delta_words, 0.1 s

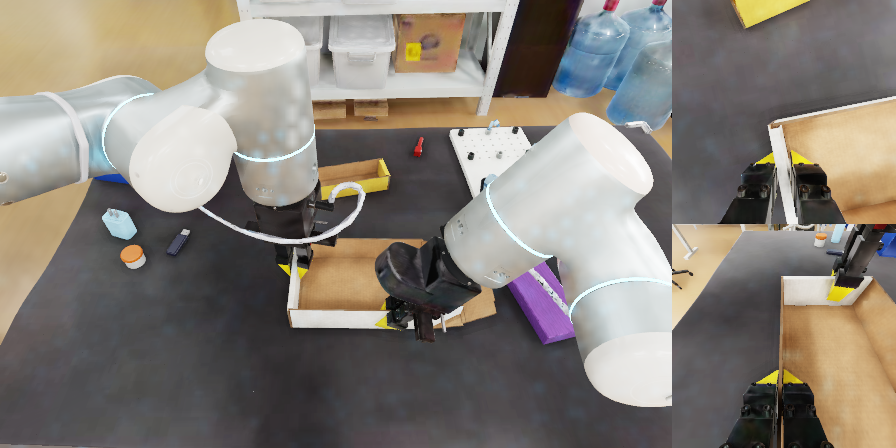R 66 577 320, -51 86 1, 1 0 100, 3. L -71 568 409, 3 100 0, 97 -3 -23, 12. Camera 595, -1 75 67, 100 1 0

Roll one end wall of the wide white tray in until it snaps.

R close 3 L near 4 ccw 7 close 12
